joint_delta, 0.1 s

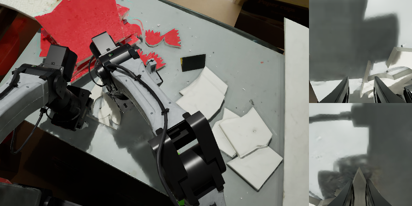R joints 48 142 119 -64 0 89, 332 136 18, 6 5 -100, -65 -76 -7, 17. L joints 6 88 46 -45 13 -81, 248 218 33, 7 -21 -98, 100 -5 8, 33. Camera 63 -24 800, 34 10 -94, 28 -96 0

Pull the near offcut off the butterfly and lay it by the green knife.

R500500500500500500485 L505548529491509537499
